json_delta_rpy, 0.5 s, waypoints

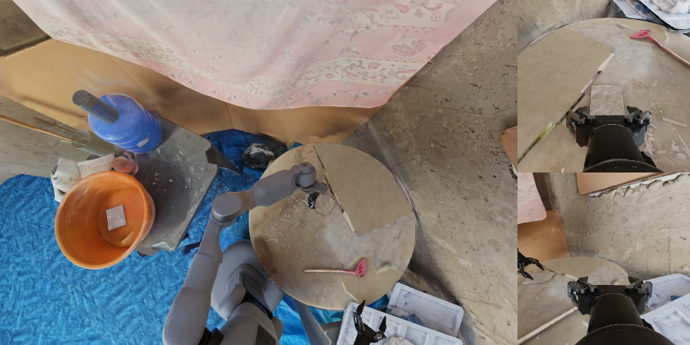R 378 -370 216, 96 4 -27, 3 -100 -5, 102. L 622 48 77, 5 -56 -83, -100 -9 0, 101. Camera 385 260 1198, 13 11 -98, 63 -77 -1

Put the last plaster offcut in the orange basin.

{"right": {"position": {"x": 0.0, "y": 0.2, "z": -0.1}, "rotation": {"roll": 0.0, "pitch": 0.0, "yaw": -0.1}}, "left": {"position": {"x": -1.3, "y": -0.2, "z": -33.7}, "rotation": {"roll": 0.1, "pitch": 0.0, "yaw": 0.1}}}
